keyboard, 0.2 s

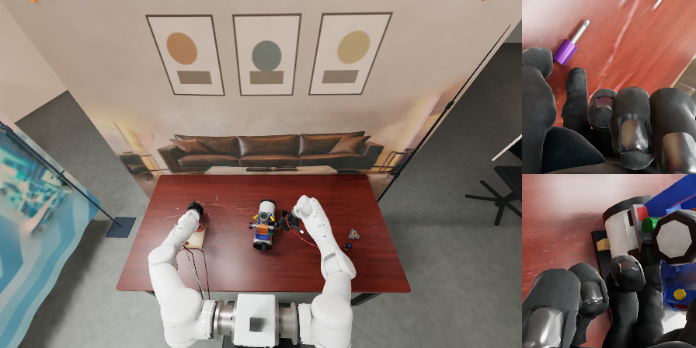R 60 1110 521, -84 2 -54, 0 -100 -5, 32, tips -56 -130 168, -27 -169 162, -30 -151 102, -14 -149 95, -2 -130 70. L -452 1268 689, -26 97 -1, -4 0 100, 21, tips -22 139 199, -8 160 188, -1 133 118, 2 131 100, 14 126 83. Camera 1282, -1 77 63, 100 2 0

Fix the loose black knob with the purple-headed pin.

R> x7 L> a1 f5
